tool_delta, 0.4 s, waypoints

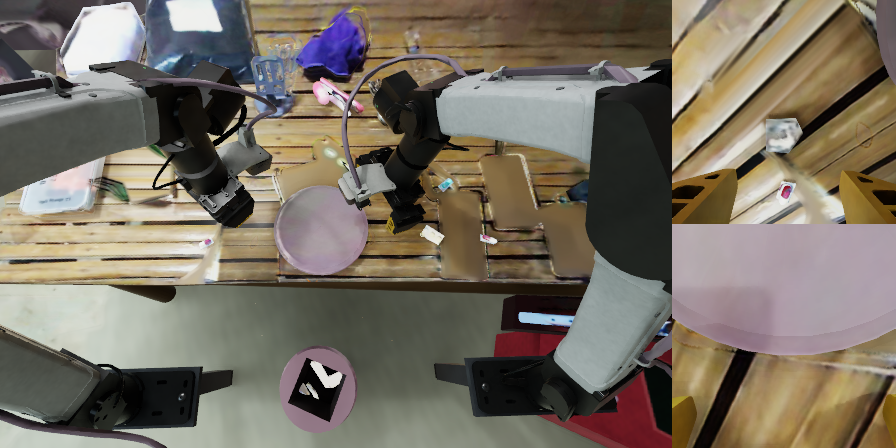R 82 552 265, -30 94 -16, -44 1 90, 93. L -183 504 238, -1 100 -2, 74 -1 -67, 52. Camera 1037, 1 93 37, 100 -1 0

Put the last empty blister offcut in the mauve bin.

R500500500500500500501 L494499556500500505501
